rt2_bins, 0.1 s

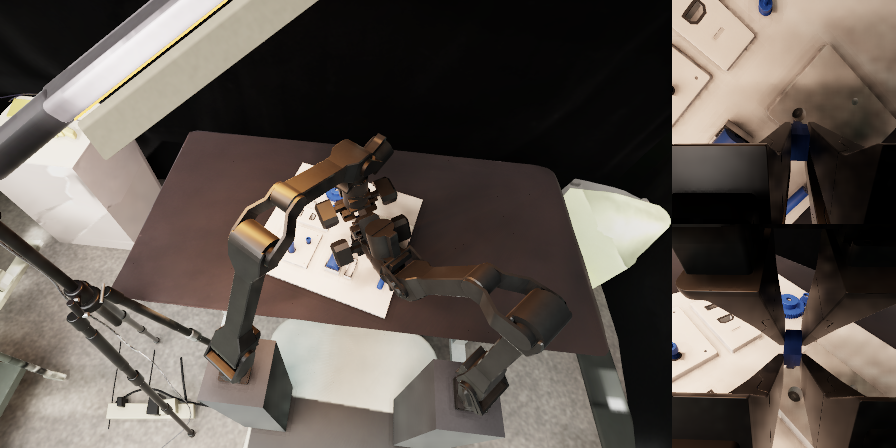R 342 11 97, 82 36 -44, 46 -87 16, 9. L 364 23 106, 16 -9 -98, 46 -87 16, 11. Camera -165 42 848, 56 3 -83, 11 -99 3

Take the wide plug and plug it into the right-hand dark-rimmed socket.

0 128 127 128 128 128 128 255 128 128 128 128 128 128 255
